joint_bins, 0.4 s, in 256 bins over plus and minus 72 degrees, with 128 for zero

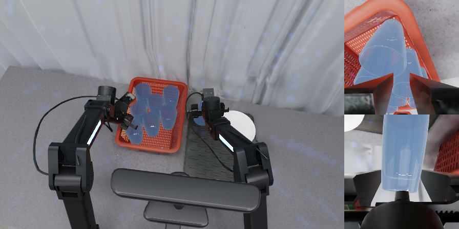R joints 18 135 93 3 8 4, 593 -89 114, 76 10 -64, -16 99 -4, 63. L joints 3 115 85 -37 16 29, 464 229 154, 36 -25 -90, 50 87 -5, 24. Camera 2 22 1048, 49 3 -87, 10 -100 2

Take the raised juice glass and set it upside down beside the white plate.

129 129 122 144 132 123 67 128 130 124 134 128 128 69
